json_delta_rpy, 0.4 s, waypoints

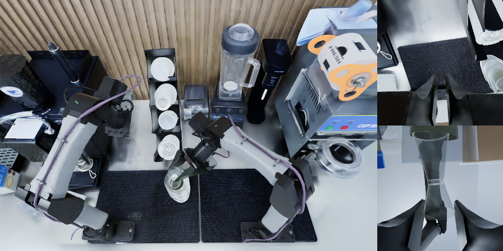R 150 33 256, -45 65 -61, -84 -54 6, 42. L 279 214 298, 40 -5 -91, -12 -99 0, 11. Camera -96 -33 920, 55 3 -83, 1 -100 -3

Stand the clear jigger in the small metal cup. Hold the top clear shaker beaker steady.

{"right": {"position": {"x": -2.8, "y": -9.5, "z": -17.0}, "rotation": {"roll": -3.7, "pitch": -1.0, "yaw": 0.0}, "grip": 0.32}, "left": {"position": {"x": 0.1, "y": -0.1, "z": 0.1}}}
